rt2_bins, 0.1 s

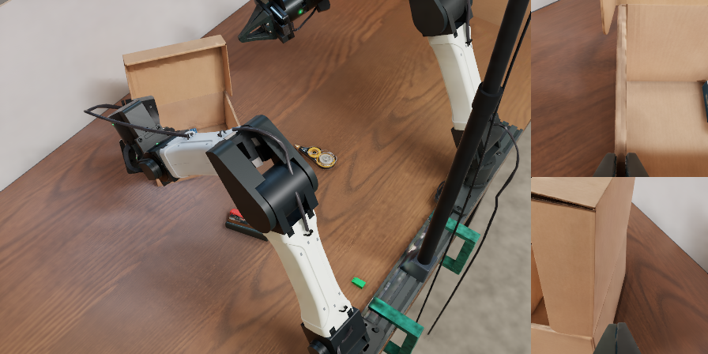R 515 -153 202, 36 89 -29, 93 -38 -1, 0. L 536 130 103, 65 -44 -62, -56 -83 0, 6. Camera -117 601 956, 38 -50 -78, -80 -61 0

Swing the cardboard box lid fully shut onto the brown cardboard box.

0 128 128 128 128 128 128 255 128 128 128 128 128 128 255
